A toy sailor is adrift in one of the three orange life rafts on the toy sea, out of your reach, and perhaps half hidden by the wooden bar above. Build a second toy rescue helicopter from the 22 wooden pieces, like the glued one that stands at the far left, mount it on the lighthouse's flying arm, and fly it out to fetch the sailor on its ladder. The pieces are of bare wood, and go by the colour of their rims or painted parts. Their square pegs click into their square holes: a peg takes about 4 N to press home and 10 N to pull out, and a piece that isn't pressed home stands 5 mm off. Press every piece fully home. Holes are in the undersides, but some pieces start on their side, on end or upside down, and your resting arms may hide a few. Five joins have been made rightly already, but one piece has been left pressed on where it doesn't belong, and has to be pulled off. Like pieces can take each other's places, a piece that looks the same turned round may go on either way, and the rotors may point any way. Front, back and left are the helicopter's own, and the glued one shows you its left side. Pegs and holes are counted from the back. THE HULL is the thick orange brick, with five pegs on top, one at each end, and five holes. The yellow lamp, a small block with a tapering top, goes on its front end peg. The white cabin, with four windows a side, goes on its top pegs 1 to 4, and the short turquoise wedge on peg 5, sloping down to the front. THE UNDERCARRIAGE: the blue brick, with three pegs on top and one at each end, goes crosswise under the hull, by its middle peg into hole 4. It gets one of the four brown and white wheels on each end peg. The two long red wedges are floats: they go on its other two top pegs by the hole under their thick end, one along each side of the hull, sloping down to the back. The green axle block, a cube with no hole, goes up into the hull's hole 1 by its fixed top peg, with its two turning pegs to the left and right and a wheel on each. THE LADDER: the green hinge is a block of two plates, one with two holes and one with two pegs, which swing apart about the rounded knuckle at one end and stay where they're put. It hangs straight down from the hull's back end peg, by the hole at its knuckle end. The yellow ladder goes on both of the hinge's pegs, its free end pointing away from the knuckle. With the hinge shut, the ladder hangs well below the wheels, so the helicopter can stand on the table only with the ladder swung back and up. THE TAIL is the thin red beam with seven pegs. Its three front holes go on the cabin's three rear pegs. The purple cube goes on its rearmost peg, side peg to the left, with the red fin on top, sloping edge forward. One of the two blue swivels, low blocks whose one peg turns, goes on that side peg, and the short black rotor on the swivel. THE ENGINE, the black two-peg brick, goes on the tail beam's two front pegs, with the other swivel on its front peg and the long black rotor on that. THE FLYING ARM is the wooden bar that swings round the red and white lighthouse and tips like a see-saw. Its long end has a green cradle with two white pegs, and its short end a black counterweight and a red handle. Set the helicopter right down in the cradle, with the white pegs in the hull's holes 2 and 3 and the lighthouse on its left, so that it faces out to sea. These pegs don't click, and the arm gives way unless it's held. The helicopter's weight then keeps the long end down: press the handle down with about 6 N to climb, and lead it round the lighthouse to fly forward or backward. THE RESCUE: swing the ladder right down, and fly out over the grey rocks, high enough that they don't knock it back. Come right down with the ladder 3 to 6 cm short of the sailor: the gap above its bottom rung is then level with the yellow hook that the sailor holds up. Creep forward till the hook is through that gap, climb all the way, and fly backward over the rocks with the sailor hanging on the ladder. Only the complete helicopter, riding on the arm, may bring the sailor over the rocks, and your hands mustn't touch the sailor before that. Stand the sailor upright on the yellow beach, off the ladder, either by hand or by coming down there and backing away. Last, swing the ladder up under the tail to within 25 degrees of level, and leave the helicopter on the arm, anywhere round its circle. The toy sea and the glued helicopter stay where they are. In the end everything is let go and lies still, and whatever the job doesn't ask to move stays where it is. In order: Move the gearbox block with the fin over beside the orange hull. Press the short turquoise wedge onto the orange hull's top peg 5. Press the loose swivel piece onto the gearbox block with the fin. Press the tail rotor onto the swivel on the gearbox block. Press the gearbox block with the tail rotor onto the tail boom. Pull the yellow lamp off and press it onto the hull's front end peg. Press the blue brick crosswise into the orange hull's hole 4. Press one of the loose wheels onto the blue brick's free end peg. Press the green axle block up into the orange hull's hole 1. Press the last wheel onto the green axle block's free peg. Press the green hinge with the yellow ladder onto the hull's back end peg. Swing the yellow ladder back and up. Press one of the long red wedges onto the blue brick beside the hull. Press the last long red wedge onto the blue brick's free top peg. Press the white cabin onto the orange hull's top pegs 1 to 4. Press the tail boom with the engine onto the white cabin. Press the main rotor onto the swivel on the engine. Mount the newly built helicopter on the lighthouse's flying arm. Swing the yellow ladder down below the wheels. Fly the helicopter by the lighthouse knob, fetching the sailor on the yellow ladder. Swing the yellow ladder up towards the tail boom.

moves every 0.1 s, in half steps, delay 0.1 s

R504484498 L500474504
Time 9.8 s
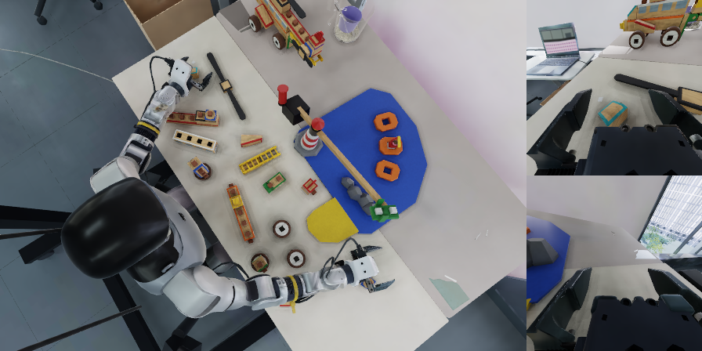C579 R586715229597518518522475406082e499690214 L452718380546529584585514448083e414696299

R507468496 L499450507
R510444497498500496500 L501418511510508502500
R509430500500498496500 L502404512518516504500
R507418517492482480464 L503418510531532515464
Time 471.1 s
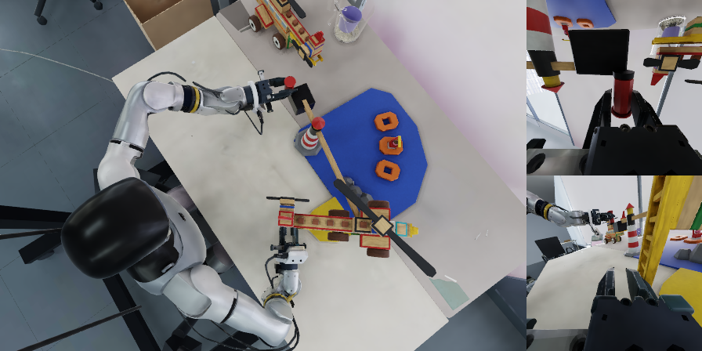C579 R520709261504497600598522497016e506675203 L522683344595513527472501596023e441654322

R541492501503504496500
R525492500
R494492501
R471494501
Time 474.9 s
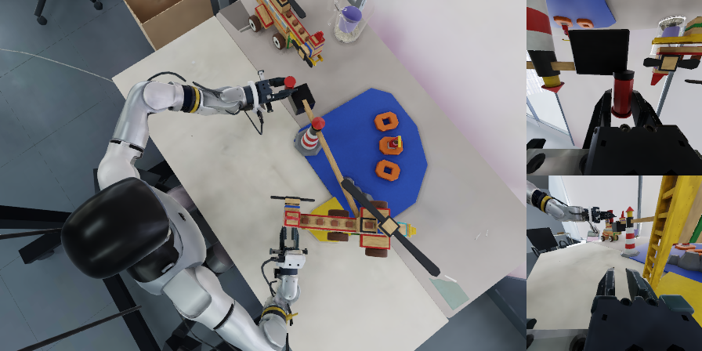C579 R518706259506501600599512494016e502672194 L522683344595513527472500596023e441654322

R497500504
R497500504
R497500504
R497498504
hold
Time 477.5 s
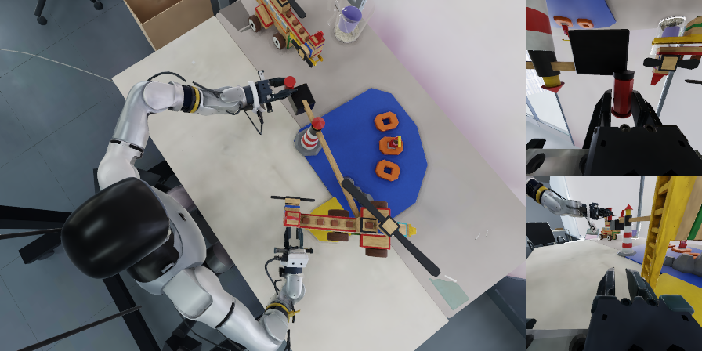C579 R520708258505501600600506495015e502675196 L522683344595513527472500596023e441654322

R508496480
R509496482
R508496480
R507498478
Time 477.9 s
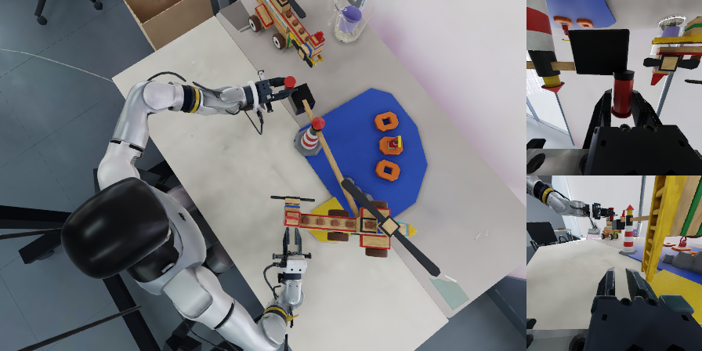C579 R520708254505501600600506495015e501675195 L522683344595513527472500596023e441654322

R508496480
R508498480
R508498480
R509498486
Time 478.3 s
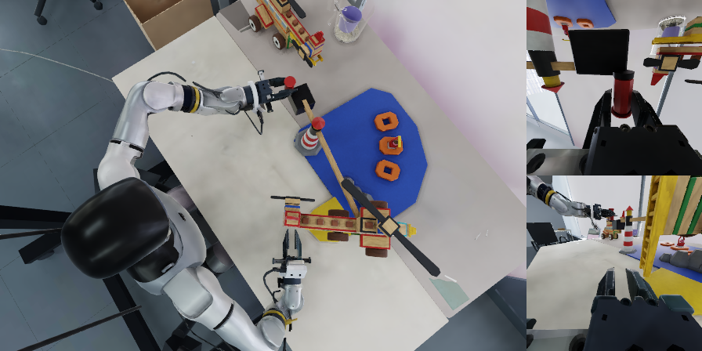C579 R520708252505500600600506495015e500675194 L522683344595513527472500596023e441654322

R507498492
R508498494
R506500495
R506500495
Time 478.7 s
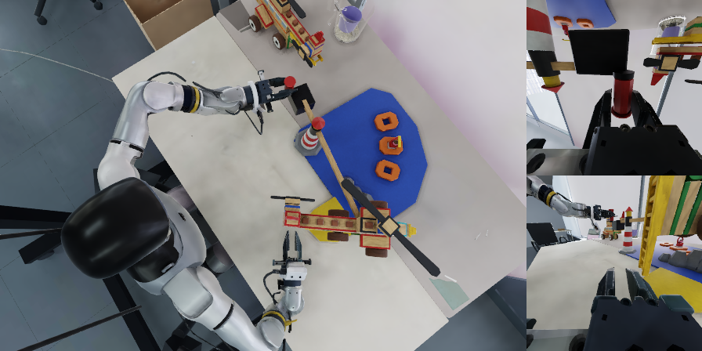C579 R520707251505500600600506495015e500675194 L522683344595513527472500596023e441654322

R506500495
R505500497
R504500498
hold
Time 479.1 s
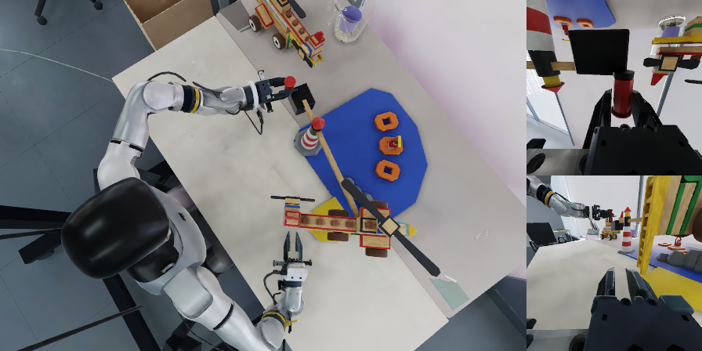C579 R521708251506500600600506494015e500675193 L522683344595513527472500596023e441654322

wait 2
R508500498499506498500
R515500494501512497500
R522500491500518496500
R523502488499520494500
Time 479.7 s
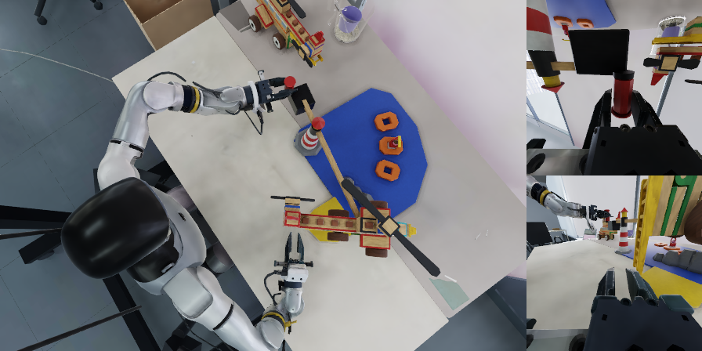C579 R523707250512500599599504488015e500675193 L522683344595513527472500596023e441654322

R525502487499520494500
R524504485496518493500
R518504486496514493500 L499504503500502500490
R513504486495512494500 L497510504
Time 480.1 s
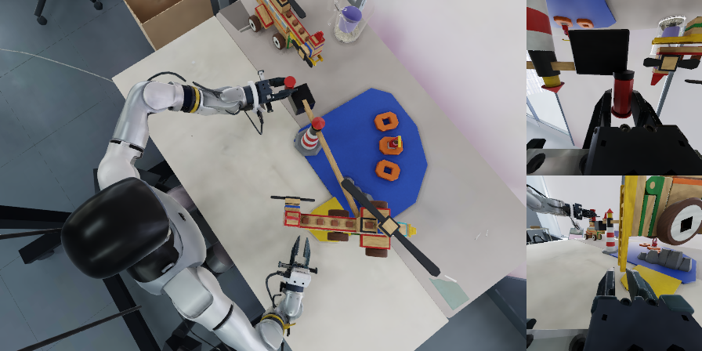C579 R529707247525500597597500475015e499675193 L522683344595512527472500596023e441654322

R506504490495506496500 L497520506493502499490
R498504496 L495528512488502502490
R496504500e490504494 L497534511478500505490
R494504501e489506492 L495538512473498505490
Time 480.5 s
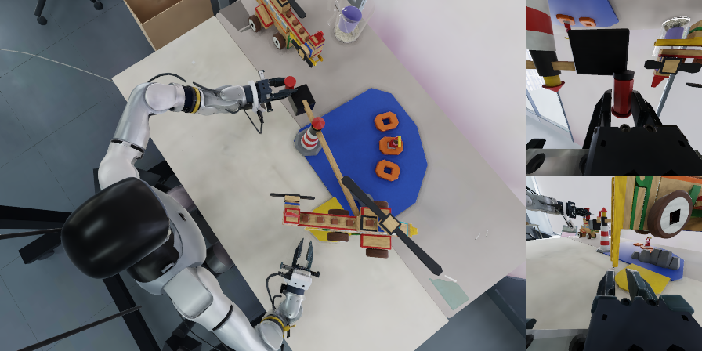C579 R530708245529501596596497471015e499674192 L522684345596512524476506597023e441656322

R496502505 L492542506469500505490
R499498507 L488540504469502505490
R497502504 L482542496470506502490
R496504500 L477544490468510499490
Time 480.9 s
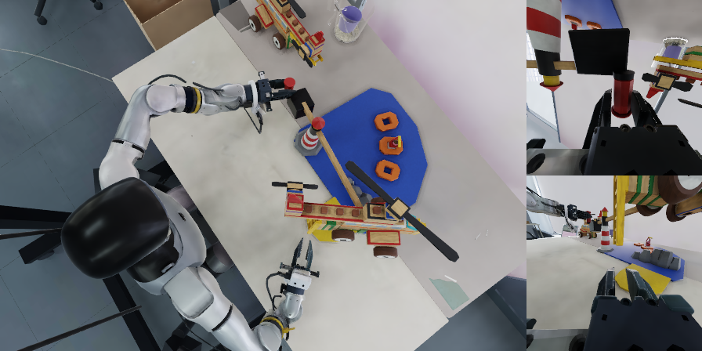C579 R530707246528501596596497472015e498675191 L521689345597515519478522595023e440659322

R497502499 L468536483475514491490
L466530475482516487490
L462522466493518483490
L459518461498520483490
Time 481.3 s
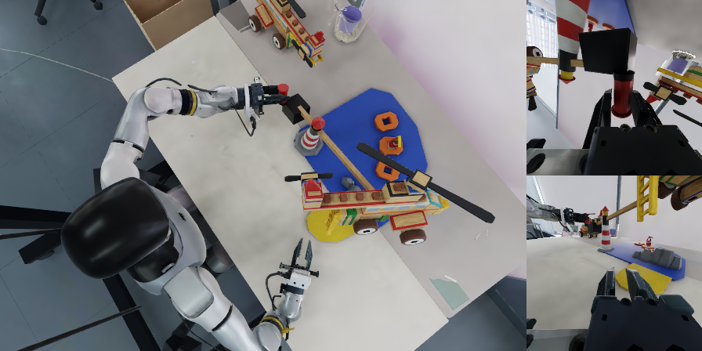C579 R530708246528502596596497472015e498675191 L517691341600506507491534594023e437663322

L459514452504522482490
L460514449508524480490
L463516443512526480490
L466514436515526481490
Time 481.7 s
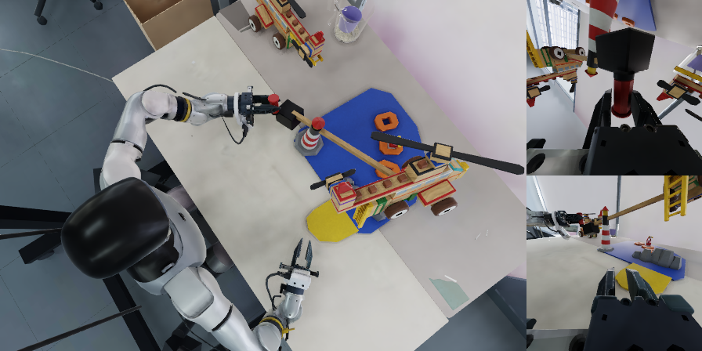C579 R530708246528502596596497472015e498675191 L511691332599490493510529595023e434668321

L472516433518528482490
L477516431520528483490
L483518430522528486490
Re491506496 L489516436523526488490
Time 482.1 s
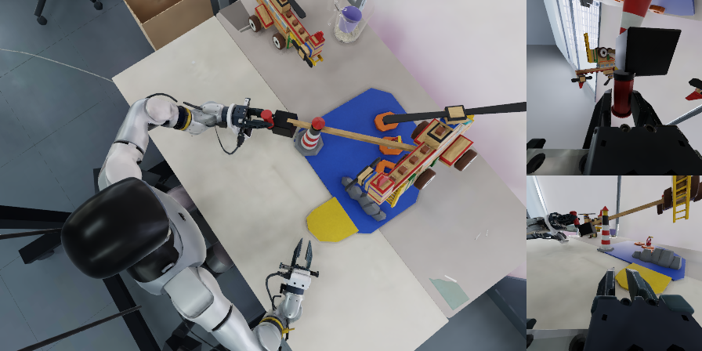C579 R530708246528502596596497472015e497675191 L507690320594477475529516594023e434673319

Re490506494 L494518437523526492490
L498518440523524492490
R502496504 L503518449523520497490
L503518451521520498490
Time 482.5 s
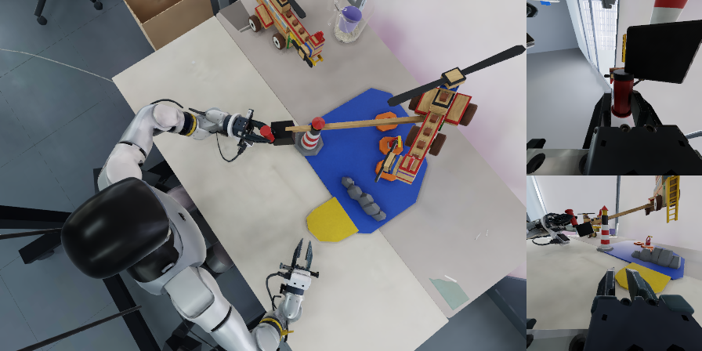C579 R530708246528502596596497472015e496675191 L508690309587473458543500590023e437676317

L505516461520516503490
L504514469519514506490
L502510478515510515490
L500506487512506519490
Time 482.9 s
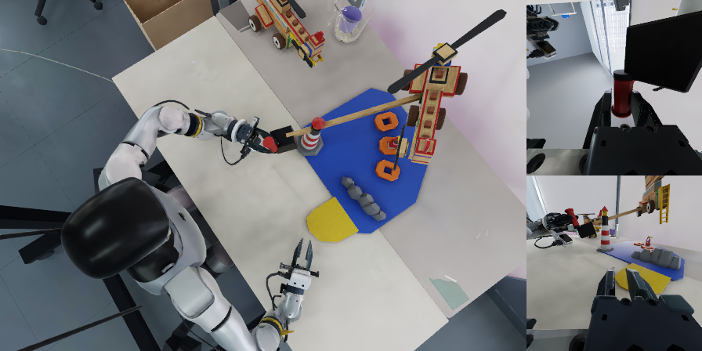C579 R530708246528501596596497472015e496675191 L510689302582477447552490585023e439674318

L495502496510502527490
L495500498507502530490
L495496498506500533490
L496494502507498535490
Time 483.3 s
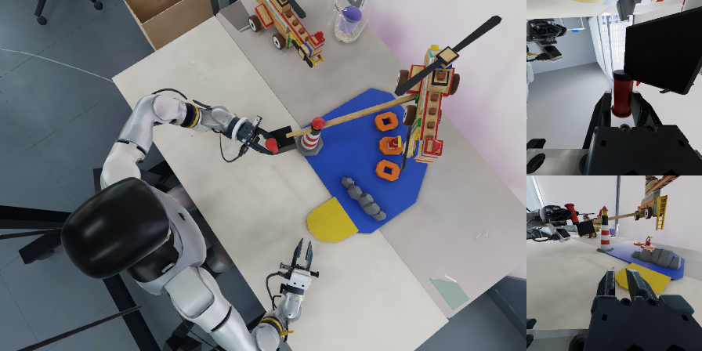C579 R530708246528502596596497472015e496675190 L510686302583491445554493584023e438665321

L498498501508498532490e477448512
L497502499507500530490e480458508
L500500500505500522490
L501502497503502519490
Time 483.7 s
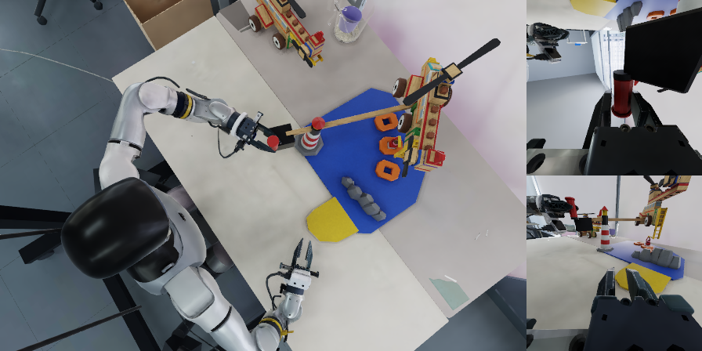C579 R530708246528502596596497472015e496675190 L511683302584504446554497584023e436657323

L502502499503500514490
L501498502501500511490
L503494505499498507490
L500496504
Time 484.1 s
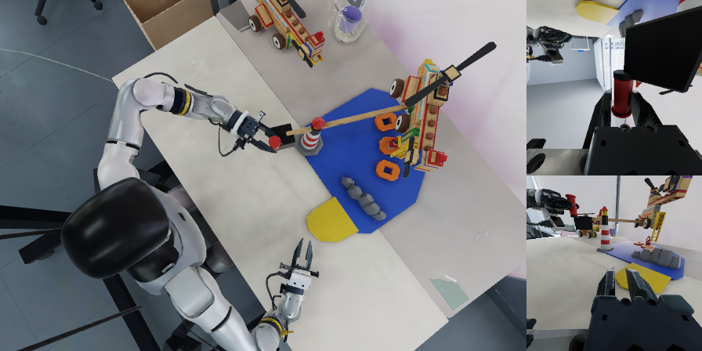C579 R530708246528502596596497472015e496675190 L511683302583511445555500583023e435653323

L500496504
L500496504
L501496506
L500496504
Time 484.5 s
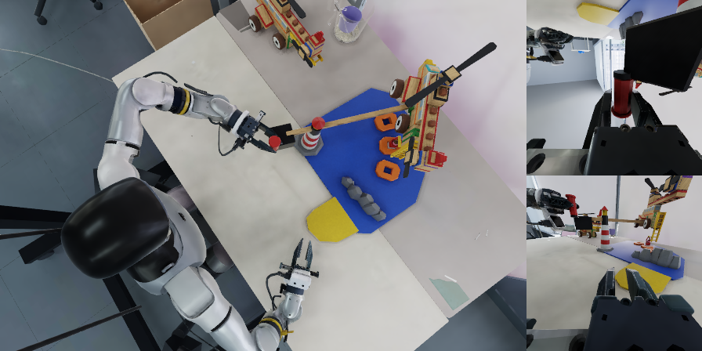C579 R530708246528502596596497472015e496675190 L511683302583512445555500583023e435653323

L500496504
L502496504
L502496504
L503496501
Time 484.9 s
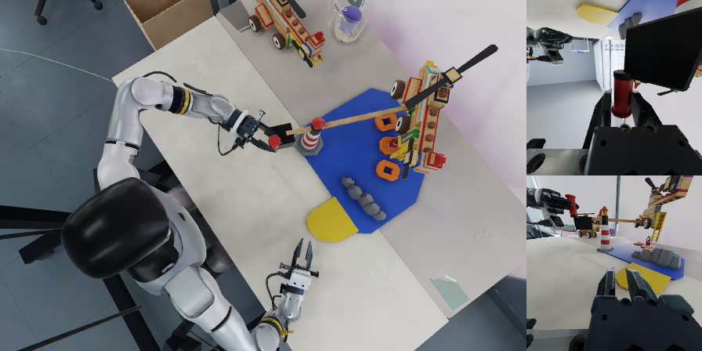C579 R530708246528502596596497472015e496675190 L511683302583512446555500584023e435653323

L503496501
L501496502
L501496502
L501496502
L501496502
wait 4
L504498498502502499490
L504498495
L504498491502506499490
L505498488502508499490
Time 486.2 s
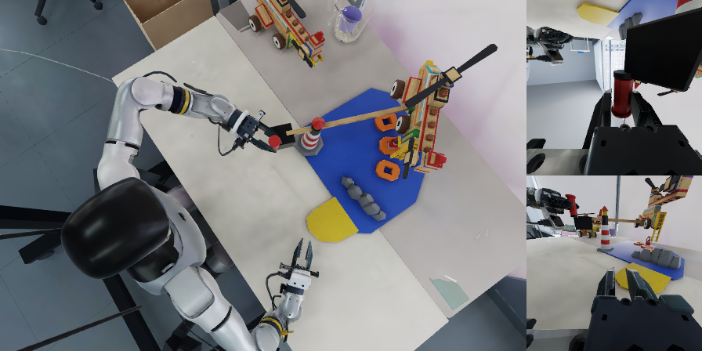C579 R530708246528502596596497472015e496675190 L511683302583513445555501583023e435653323

L507498487502508499490
L507498487502508499490
L507498487502508499490
L507498487501510497490
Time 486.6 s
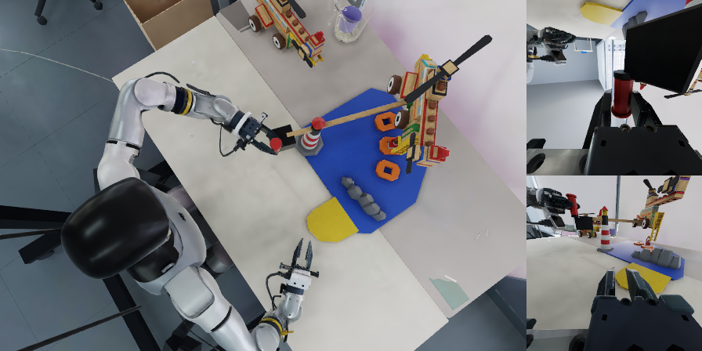C579 R530708246528502596596497472015e496675190 L512683300580513442558501581023e437653323

L507498487502510499490
L508498489502508499490
L506498490502506499490
L507496492502506499490
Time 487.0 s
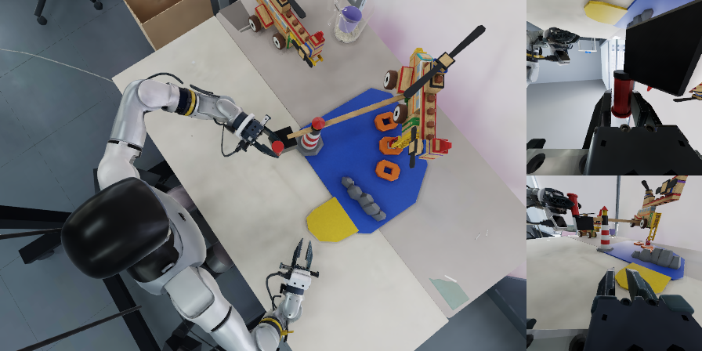C579 R530708246528502596596497472015e496675190 L513683298578512439562501579023e438653322

L504498495
L504498498
hold
hold
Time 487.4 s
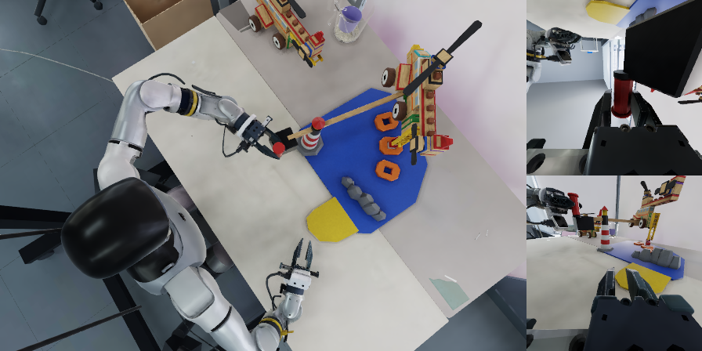C579 R530708246528502596596497472015e496675190 L513683297577513437563501578023e439654322

hold
hold
hold
hold
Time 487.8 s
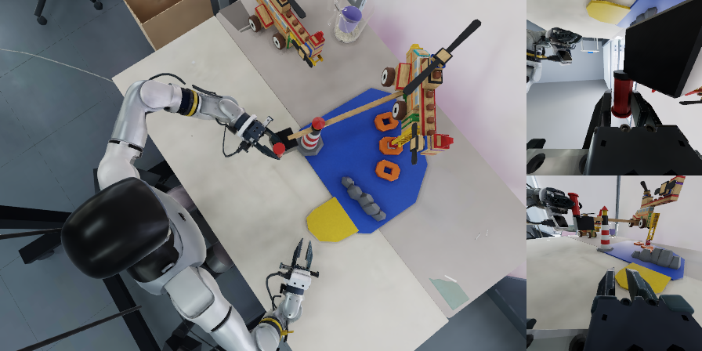C579 R530708246528502596596497472015e496675190 L513683297576513437564501577023e439654322

hold
L497504499
L496512497
L494516497500500496490
L493522495501502493490
L491528496500502491490
L491530496501502488490
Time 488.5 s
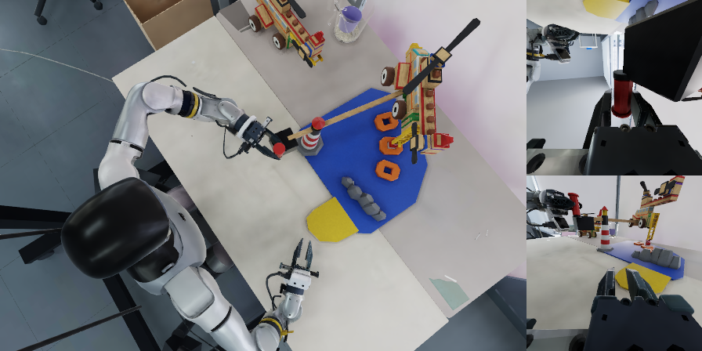C579 R530708246528502596596497472015e496675190 L514683297578505437563497578023e440657322

L487536498501502486490
L488540499501502481490
L488542499503502480490
L491540500502500483490
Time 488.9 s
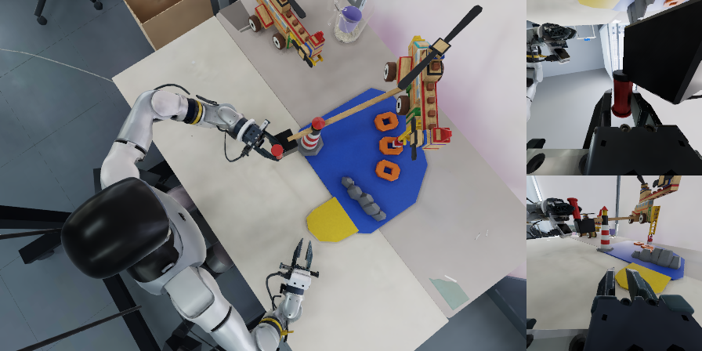C579 R530708246528502596596497472015e496675190 L513685297578494438562490578023e441664321

L490534498502502490490
L491534500503502492490
L491536500503502492490
L491534500503502494490
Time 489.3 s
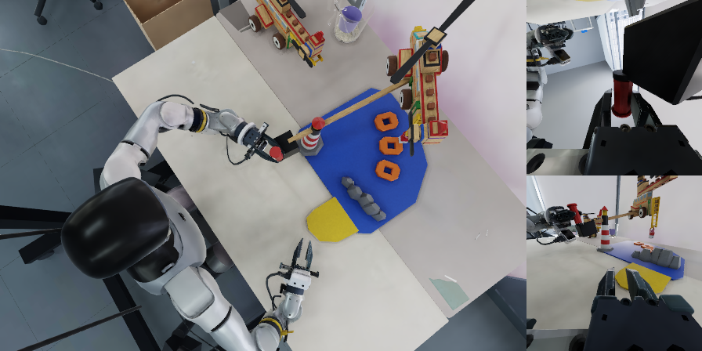C579 R530708246528502596596497472015e496675190 L513688296576483438560482578023e443673317

L491532500502502499490
L490534498502502504490
L491530500
L490528498502502508490
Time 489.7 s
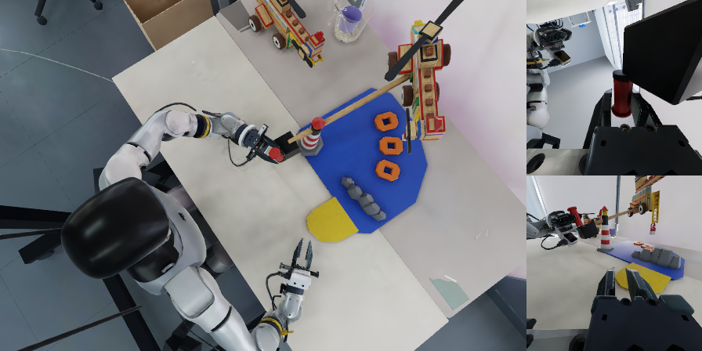C579 R530708246528502596596497472015e496675190 L513690296576479438558479578023e444677314

L490528498503502510490
L491526500503502510490
L490526498503502510490
L490528498501502511490
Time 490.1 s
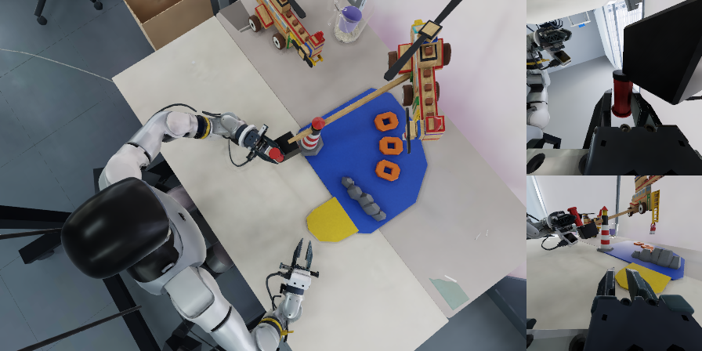C579 R530708246528502596596497472015e496675190 L513690296576479438558478578023e444678314

L492526497501502511490
L492524497500504509490
L495518496501504506490
L496516497501502506490
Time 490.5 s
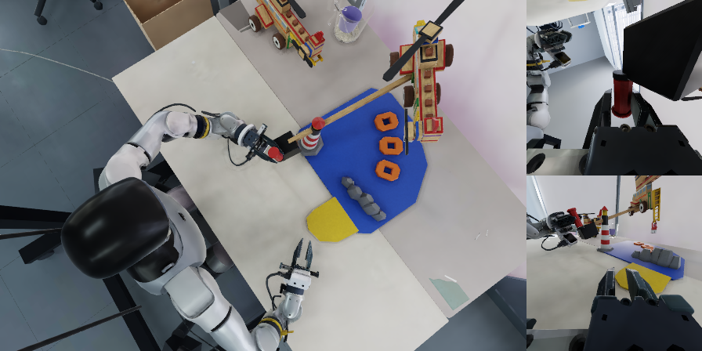C579 R530708246528502596596497472015e496675190 L512690297576480438558478578023e444678314

L495516496499502507490
L495516496499502507490
L496516497499502507490
L495516496499502507490
L496516497499502507490
L495516496499502507490
L495516496499502507490
L495516496499502507490
L495516496499502507490
L495514498497500506490
L492512502495498507490
L488514511493496508490
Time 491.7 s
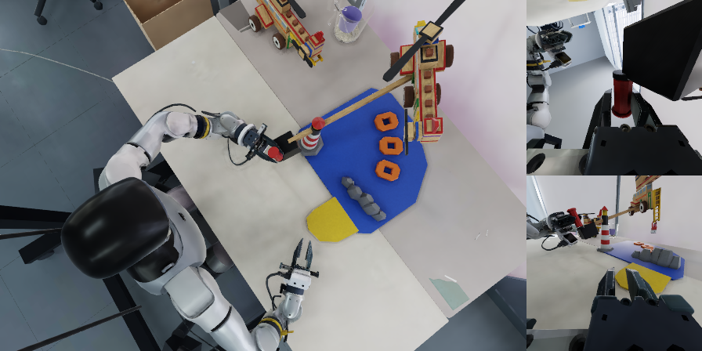C579 R530708246528502596596497472015e496675190 L512690297576479439558478579023e443678314

L485514515489494508490
L484514522484490508490
L482514525482488509490
L481516533479486511490
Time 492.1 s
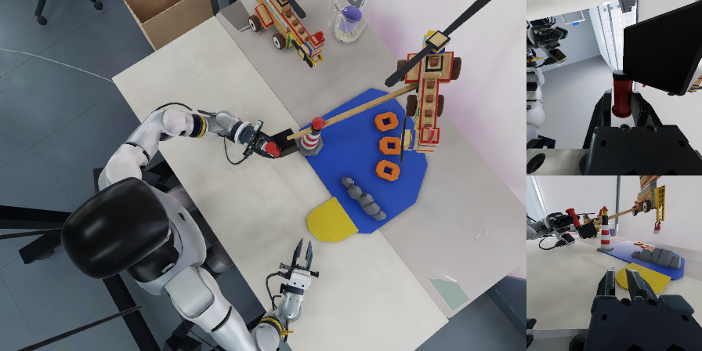C579 R530708246528502596596497472015e496675190 L510690302580477445553484583023e440678315

L481516537477484512490
L483516545473482514490
L484516547473480517490
L489516551474478518490
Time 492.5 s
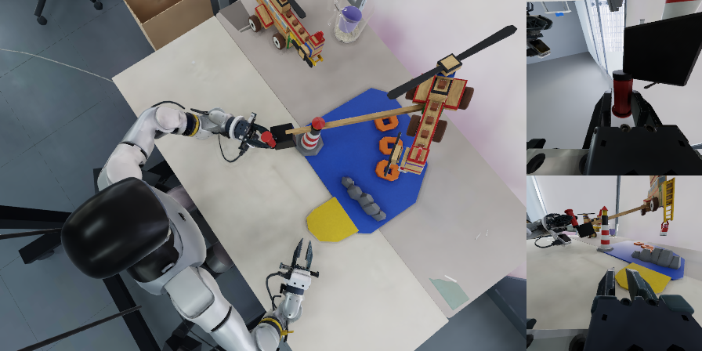C579 R530708246528502596596497472015e496675190 L508690310587474457544497590023e436677317

L491518552473478521490
L496518552473478521490
L500518552474478523490
L505520552475478525490
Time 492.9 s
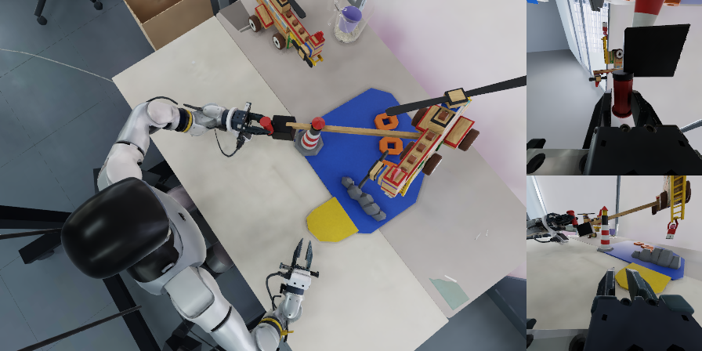C579 R530708246528502596596497472015e496675190 L507690321594478474529513595023e433674319

L507522548475480525490
L510522545477480526490
L511522542479480525490
L512522536484482524490
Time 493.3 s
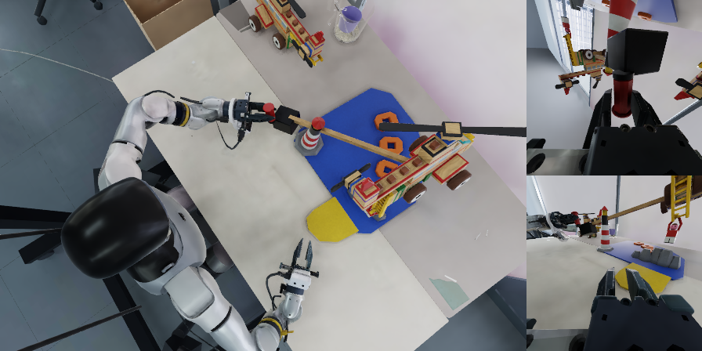C579 R530708246528502596596497472015e496675190 L510691330598488488515525596023e432670321

L511522535484484522490
L510520528489484522490
L509516525492486520490
L506512515500490518490
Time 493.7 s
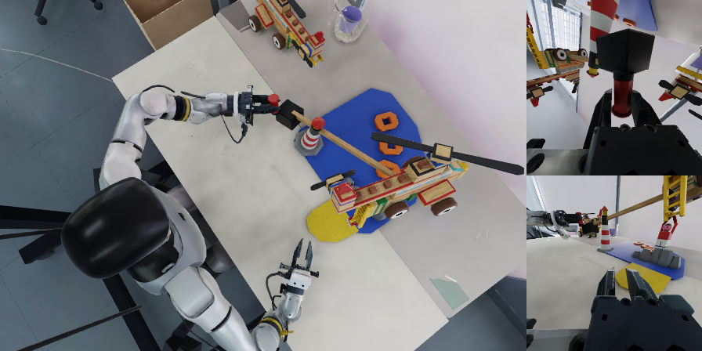C579 R530708246528502596596497472015e496675190 L513691335600497497504530595022e433666322

L501506511506492515490
L497500504512494514490
L496498500516496514490
L495496498518498513490
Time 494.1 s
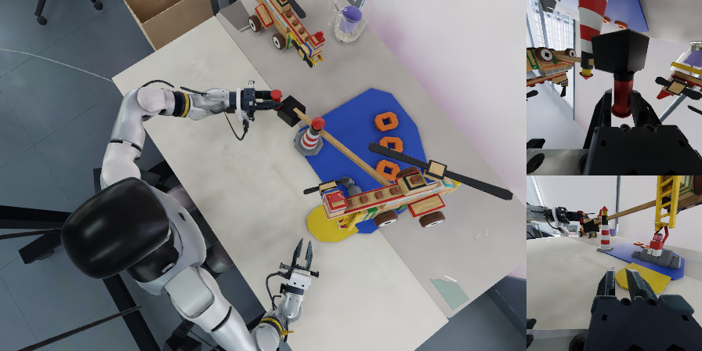C579 R530708246528502596596497472015e496675190 L514688337600503500499523597022e433662323

L496496497520498512490
L496498497517498511490
L495500496516498510490
L495502496512498510490
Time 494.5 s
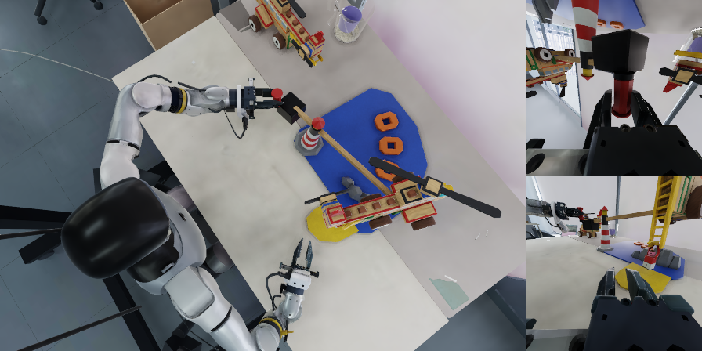C579 R530708246528502596596497472015e496675190 L514685336600506501498511599022e432658323

L494504497512498510490
L495506498509498509490
L496508497506498508490
L496508497506498508490
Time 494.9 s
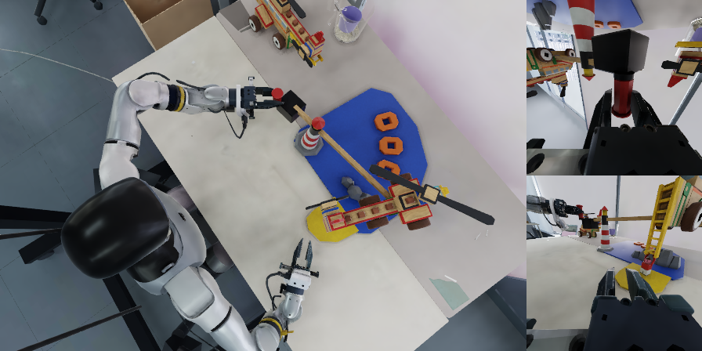C579 R530708246528502596596497472015e496675190 L514684336600508502498504600022e432656324

L495508498506498508490
L498506496504500507490
L498504496501500506490
L501500497498498505490
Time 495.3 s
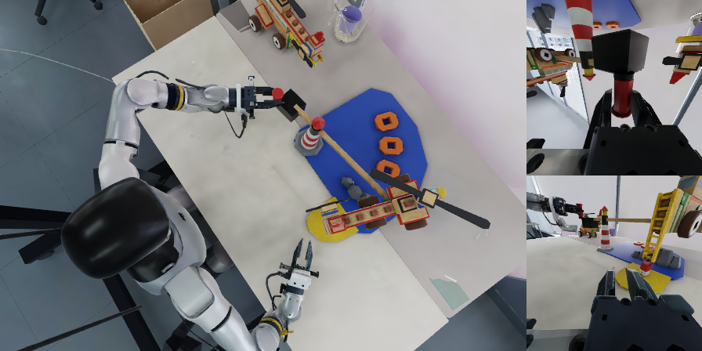C579 R530708246528502596596497472015e496675190 L514683336600510502498500600022e431655324

L502496495
L502496495
L502496495
L503496496
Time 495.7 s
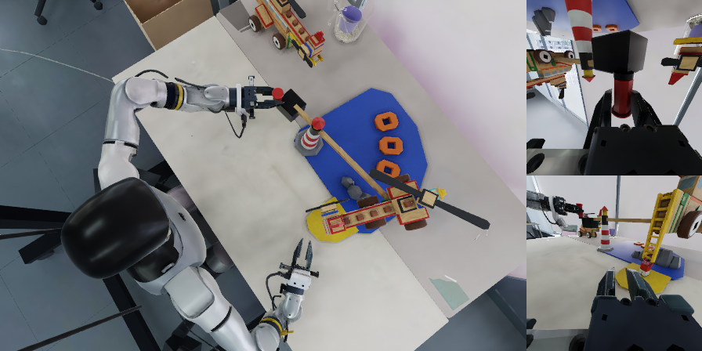C579 R530708246528502596596497472015e496675190 L514683336599512503497500600022e431654324

L503496496
L503496496
L503496496
L501496497
L501496497
L503496496
L501496497
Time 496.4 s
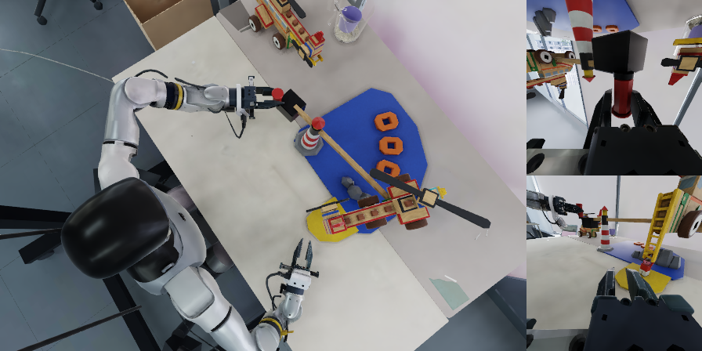C579 R530708246528502596596497472015e496675190 L514683335599513503497500600022e431654324

L501496497
L501496497
L502496499
L502496499
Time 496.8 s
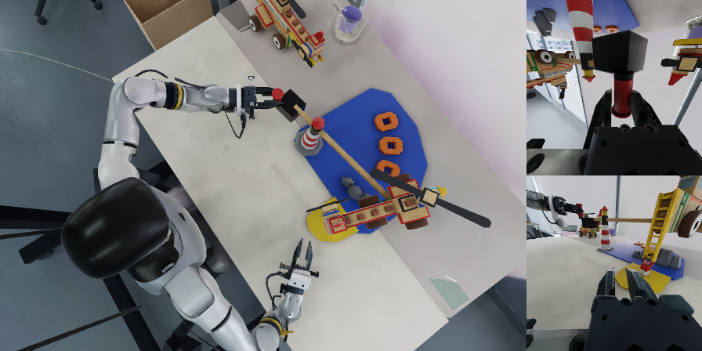C579 R530708246528502596596497472015e496675190 L514683335599513503496501600022e431654324

L502496499
L503496501500498500490
L504498503
L505498504500496500490
L505498506
L506498508501494497490
